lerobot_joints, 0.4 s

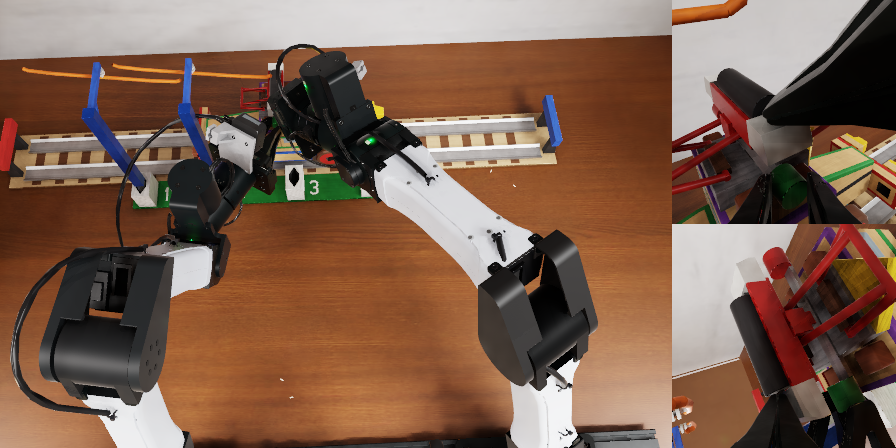R joints 33 119 99 -13 -7 85, 500 90 206, 64 55 -53, -41 -35 -85, 0. L joints -9 113 47 62 23 2, 487 102 165, 84 -54 -6, -54 -84 0, 19. Camera 29 22 899, 37 -1 -93, -4 -100 0
{"right_j1.pos": 32.6, "right_j2.pos": 118.7, "right_j3.pos": 98.5, "right_j4.pos": -12.5, "right_j5.pos": -7.0, "right_j6.pos": 84.8, "right_grip.pos": 0, "left_j1.pos": -9.4, "left_j2.pos": 112.7, "left_j3.pos": 46.6, "left_j4.pos": 62.0, "left_j5.pos": 23.3, "left_j6.pos": 2.4, "left_grip.pos": 20}

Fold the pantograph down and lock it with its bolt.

{"right_j1.pos": 32.6, "right_j2.pos": 120.8, "right_j3.pos": 95.6, "right_j4.pos": -11.7, "right_j5.pos": -6.5, "right_j6.pos": 84.8, "right_grip.pos": 0, "left_j1.pos": -9.6, "left_j2.pos": 112.7, "left_j3.pos": 46.7, "left_j4.pos": 61.9, "left_j5.pos": 23.4, "left_j6.pos": 2.3, "left_grip.pos": 0}
